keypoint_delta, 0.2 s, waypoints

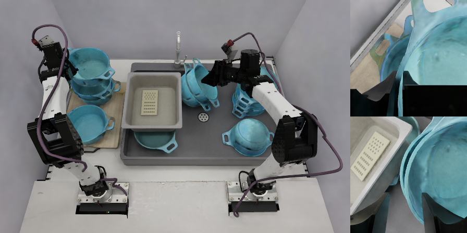R 145 738 603, -75 40 53, 66 46 59, 38. L -441 730 636, -41 56 72, 79 -18 59, 8. Camera 975, 1 87 50, 100 -2 0

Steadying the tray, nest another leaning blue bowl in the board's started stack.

R500500500497498497503502503 L490515501485504490500500499
